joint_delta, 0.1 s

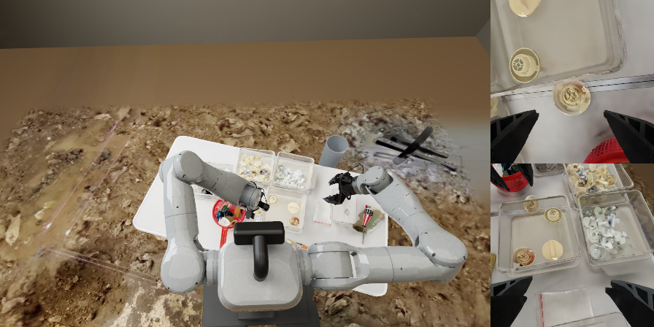R joints -84 6 62 -102 49 10 50, 360 -333 216, 24 52 -82, 90 -43 0, 78. L joints -17 -82 52 -107 -63 29 -5, 340 -14 94, 17 -18 -97, -88 41 -23, 67. Camera -121 20 1302, 50 1 -86, -1 -100 -2

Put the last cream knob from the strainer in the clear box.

R500500500500500500500501 L497497512501520484496501
